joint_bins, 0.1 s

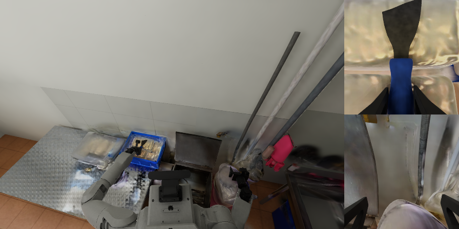R joints 27 -2 -43 128 -13 -31 28, 377 -514 303, 95 -13 -27, -14 -99 -1, 89. L joints 35 50 -53 -79 64 38 -6, 703 328 116, 59 -17 -79, -29 -96 -1, 30. Camera -94 -22 1424, 70 0 -71, -4 -100 -3

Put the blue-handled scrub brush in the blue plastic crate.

128 128 128 128 128 128 128 255 128 128 128 128 128 127 128 148
